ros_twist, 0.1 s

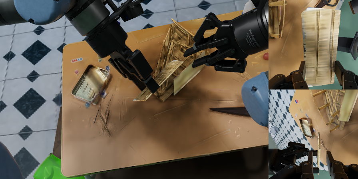R 523 -90 188, 16 76 -63, -51 -49 -71, 25. L 490 15 147, -52 -49 -70, -53 -47 71, 51. Camera 160 -25 727, 49 11 -87, -6 -99 -16

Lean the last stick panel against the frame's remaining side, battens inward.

right_twist: {linear: {x: 0.002, y: -0.005, z: 0.013}, angular: {x: 0.00, y: 0.00, z: 0.00}}
right_gripper: {position: 0.025}
left_twist: {linear: {x: -0.001, y: 0.001, z: 0.004}, angular: {x: 0.00, y: 0.00, z: 0.00}}
left_gripper: {position: 0.041}
